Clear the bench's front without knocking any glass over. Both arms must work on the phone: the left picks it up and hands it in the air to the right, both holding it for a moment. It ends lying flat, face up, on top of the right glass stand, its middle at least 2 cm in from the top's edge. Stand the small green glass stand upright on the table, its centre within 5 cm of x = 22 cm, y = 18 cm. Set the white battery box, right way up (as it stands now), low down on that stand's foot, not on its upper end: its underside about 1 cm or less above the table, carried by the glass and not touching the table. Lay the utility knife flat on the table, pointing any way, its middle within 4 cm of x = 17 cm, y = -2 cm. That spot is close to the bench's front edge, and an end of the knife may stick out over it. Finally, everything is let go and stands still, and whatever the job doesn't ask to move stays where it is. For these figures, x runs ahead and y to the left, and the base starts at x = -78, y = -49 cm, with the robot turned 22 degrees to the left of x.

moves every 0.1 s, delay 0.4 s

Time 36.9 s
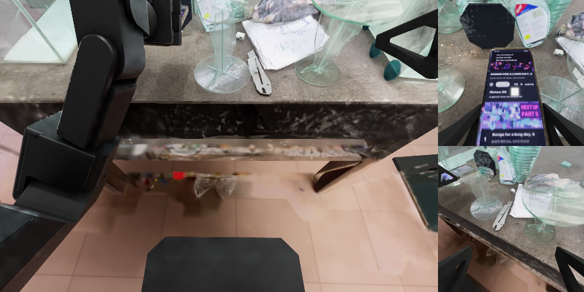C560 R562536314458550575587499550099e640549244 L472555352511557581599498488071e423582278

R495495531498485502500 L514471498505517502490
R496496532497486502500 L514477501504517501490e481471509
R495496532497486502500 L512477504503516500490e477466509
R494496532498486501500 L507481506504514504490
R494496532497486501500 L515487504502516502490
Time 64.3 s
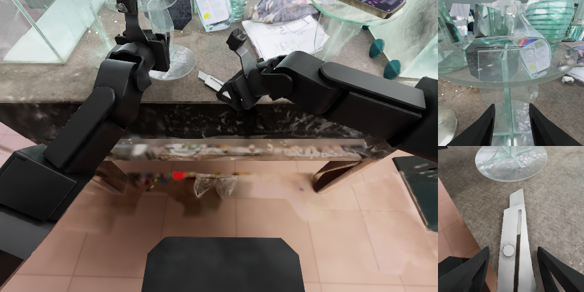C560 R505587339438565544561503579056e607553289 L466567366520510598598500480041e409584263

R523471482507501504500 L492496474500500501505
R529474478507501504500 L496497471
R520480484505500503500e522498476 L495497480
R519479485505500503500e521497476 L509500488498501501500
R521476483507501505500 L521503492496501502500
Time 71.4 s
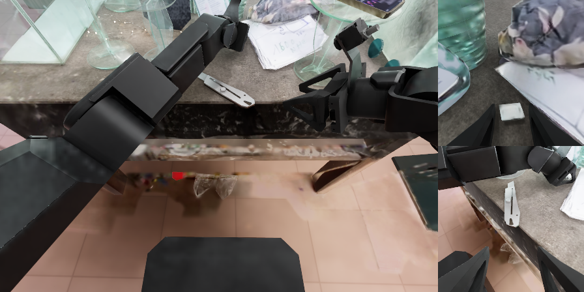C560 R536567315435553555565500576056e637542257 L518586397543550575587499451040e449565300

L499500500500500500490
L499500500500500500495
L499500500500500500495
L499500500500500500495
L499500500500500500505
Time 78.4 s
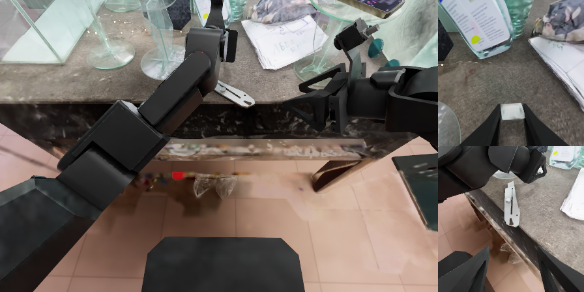C560 R536567315435553555565500576056e637542257 L501579374513551585599499485026e441580287

L486498476501491500500
L483501477501491500500
L475502476500487500500
L480503481500491500500
L482503488500493501500e501513484
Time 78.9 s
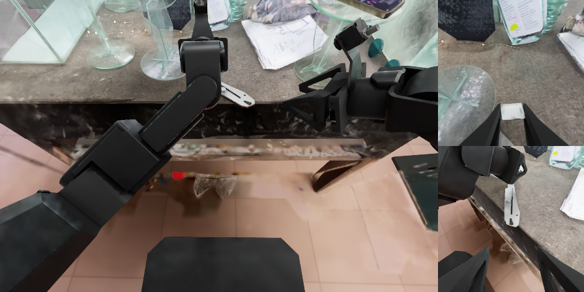C560 R536567315435553555565500576056e637542257 L491577362494551586600499508026e441585282

L478502491500491501500e504514483
L478503491499491497500
L488499493500494498500
L492497496501496499500e512511488
L494501500501497499500e515513485
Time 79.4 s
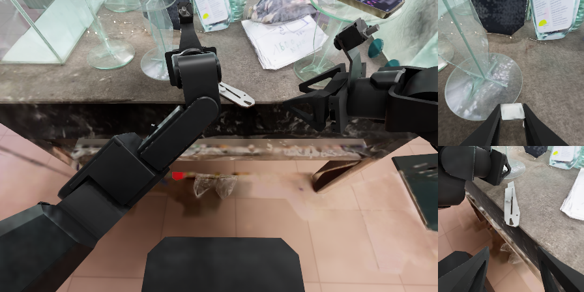C560 R536567315435553555565500576056e637542257 L481578354477550584597502525026e440589277

L496506499500497497500
L496505501
L493504503500497499500
L493507503499497499500e511508491
L492507504e512509489
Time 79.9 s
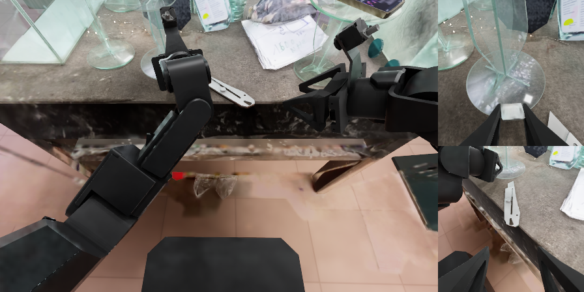C560 R536567315435553555565500576056e637542257 L474579352471550581594501533026e442594271

L497508500498498498500
L499504500
L500502500
hold
hold
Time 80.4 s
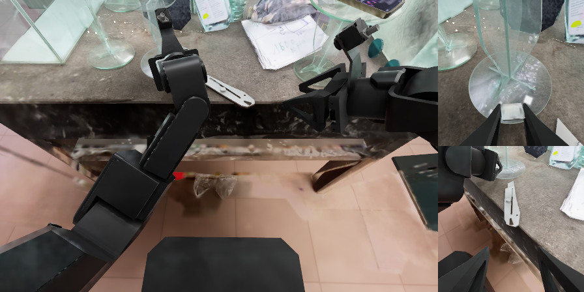C560 R536567315435553555565500576056e637542257 L472580354469550581593500535026e445596268

hold
hold
hold
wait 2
L497506505
L494510510
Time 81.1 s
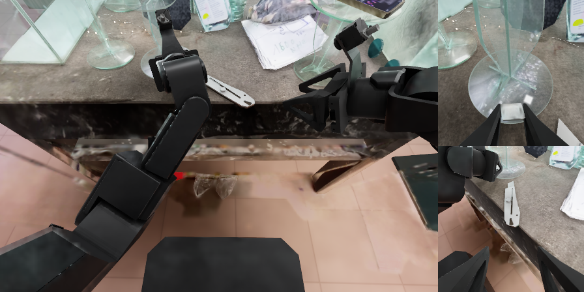C560 R536567315435553555565500576056e637542257 L472581354469550581593500536026e445596268

L494513508
L494510505
L496506503
L496504501
L497502500
L497501500
L497501500
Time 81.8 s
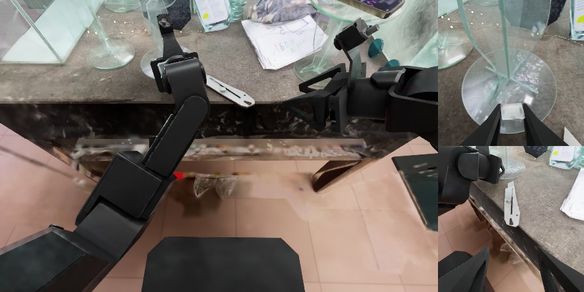C560 R536567315435553555565500576056e637542257 L471584357469550581593500536026e445596268

L496501500
L498501500
hold
L499500500500500500518
L499500500500500500518
L499500500500500500513
hold
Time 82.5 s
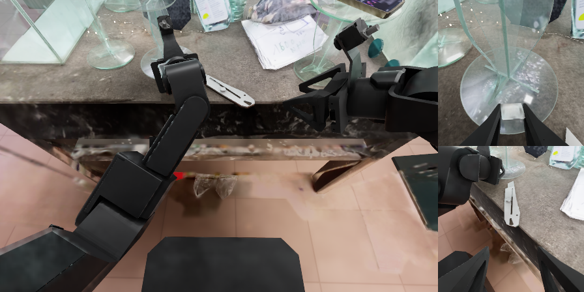C560 R536567315435553555565500576056e637542257 L471585357469551580593500536026e445597267

hold
hold
hold
L503495490
L507491480
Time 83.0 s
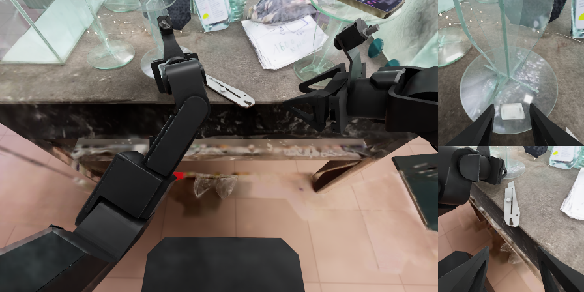C560 R536567315435553555565500576056e637542257 L471585357469551580593500536043e446597267

L511486475e513510485
L515486478e518510485
L516489481501501497500
L514489487502501498500
L511489490
L511492489e518506490
L512493490e521507489
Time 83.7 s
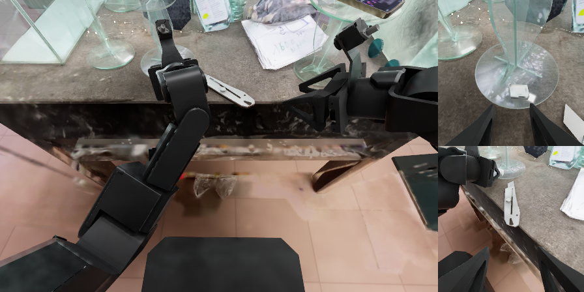C560 R536567315435553555565500576056e637542257 L471583349467551579593503537043e447599263

L511495490500500496500
L507492493
L507491494
L508492493e516504492
L508494494e517504491
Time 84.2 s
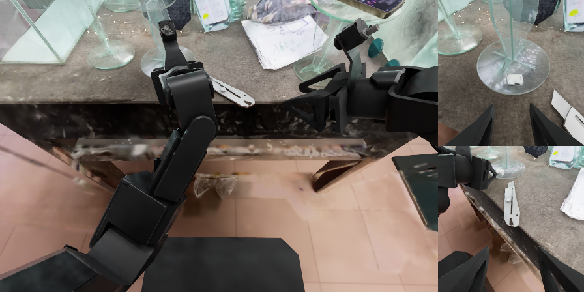C560 R536567315435553555565500576056e637542257 L474580344468551580593502536043e452602259

L507497496
L504496499
L503496500
L504496500
L504496499
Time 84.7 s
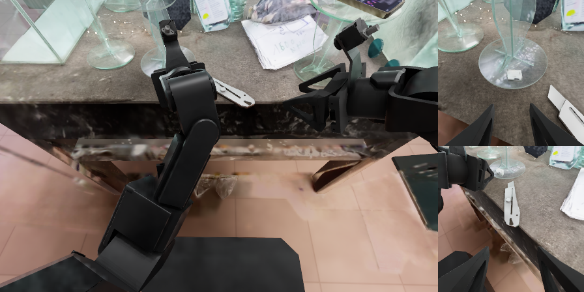C560 R536567315435553555565500576056e637542257 L476579341468551580593501537043e456603256

L503496500
L502497500
hold
hold
hold
hold
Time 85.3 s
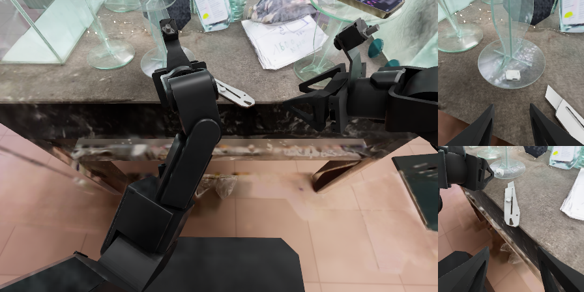C560 R536567315435553555565500576056e637542257 L476578341468551580593500537043e457603256

hold
hold
hold
hold
hold
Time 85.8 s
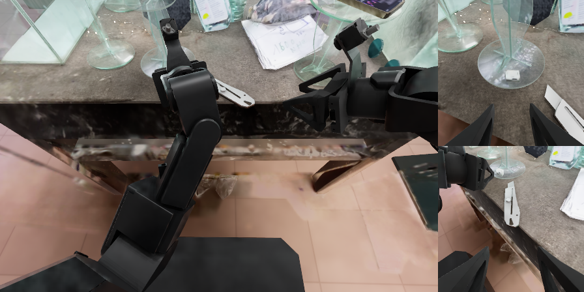C560 R536567315435553555565500576056e637542257 L476578341468551580593500537043e457603256

hold
hold
hold
hold
hold
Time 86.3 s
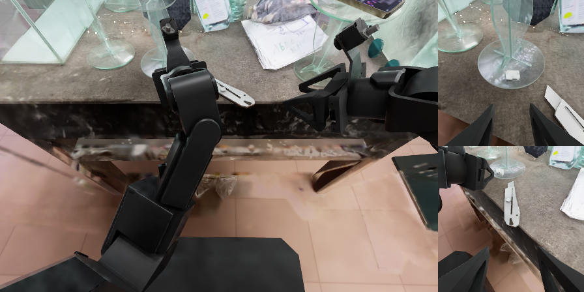C560 R536567315435553555565500576056e637542257 L476578340468551580593500537043e457603256

hold
hold
hold
hold
hold
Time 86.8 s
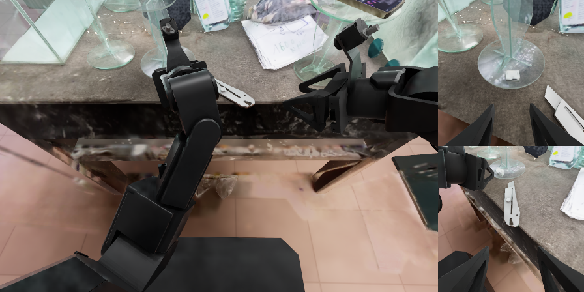C560 R536567315435553555565500576056e637542257 L476578340468551580593500537043e457603256

done
